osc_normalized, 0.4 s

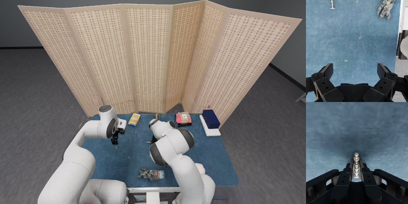R 456 14 23, -6 50 -86, -100 -8 2, 10. L 330 258 313, -2 -2 -100, -100 -3 2, 85. Camera -89 -21 1150, 69 4 -72, 6 -100 0

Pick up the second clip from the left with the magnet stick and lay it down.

[-0.002, 0.000, 0.014, 0.001, -0.007, 0.001, 0.33, 0.000, 0.000, 0.000, 0.000, 0.000, 0.000, -1.00]
